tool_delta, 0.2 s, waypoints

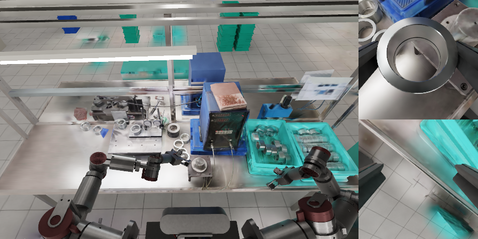R 506 1026 455, 2 95 32, 77 -22 60, 82. L 18 1082 630, 43 77 47, 73 1 -68, 76. Camera 1236, -1 75 66, 100 2 0

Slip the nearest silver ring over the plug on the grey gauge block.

R500500500500500500500 L540539491489501511459
